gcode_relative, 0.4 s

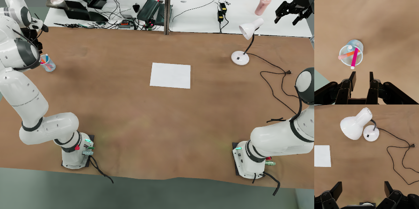R 552 -576 507, -2 6 -100, -1 -100 -6, 88. L 559 849 221, -20 12 -97, -56 -83 1, 32. Camera -224 12 1169, 41 3 -91, 5 -100 -1

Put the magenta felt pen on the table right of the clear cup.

T2 G91 G1 X-0.3 Y43.8 Z-53.7 A1.9 B2.3 C-5.7 S32.0
